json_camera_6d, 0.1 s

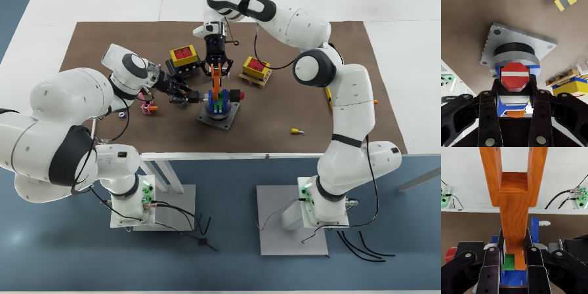R -13 -248 982, 5 100 7, -100 5 2, 23. L -123 -211 1034, 72 26 64, -2 -92 40, 39. Camera 982, -2 -42 -91
{"right": {"position": [-0.013, -0.248, 0.982], "rotation": [-0.015, 0.068, -0.998, -0.999, 0.045, 0.018], "gripper": 0.023}, "left": {"position": [-0.123, -0.211, 1.034], "rotation": [-0.691, 0.300, 0.657, -0.019, -0.917, 0.399], "gripper": 0.039}}

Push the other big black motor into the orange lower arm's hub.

{"right": {"position": [-0.013, -0.248, 0.982], "rotation": [-0.016, 0.069, -0.998, -0.999, 0.046, 0.019], "gripper": 0.000}, "left": {"position": [-0.111, -0.213, 1.038], "rotation": [-0.699, 0.317, 0.641, -0.035, -0.910, 0.413], "gripper": 0.000}}
